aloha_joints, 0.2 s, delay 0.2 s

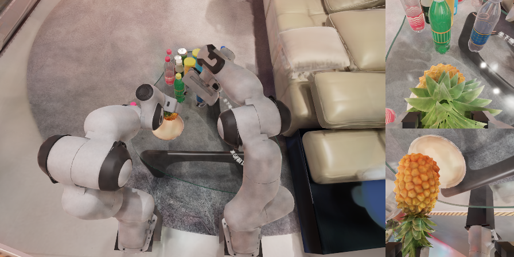R joints 20 24 -9 -99 46 91 73, 528 12 270, -49 59 -64, -60 -76 -24, 78. L joints -11 -11 -3 -153 -9 168 56, 479 147 260, 42 -12 -90, -27 -96 1, 40. Camera -181 -21 1175, 51 2 -86, 4 -100 0
[-0.184, -0.200, -0.046, -2.676, -0.162, 2.930, 0.977, 0.52, 0.354, 0.426, -0.163, -1.727, 0.806, 1.594, 1.281, 1.00]

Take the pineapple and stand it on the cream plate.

[-0.128, -0.131, -0.069, -2.499, -0.050, 2.624, 0.892, 0.00, 0.379, 0.194, -0.211, -1.985, 0.648, 1.742, 1.288, 1.00]
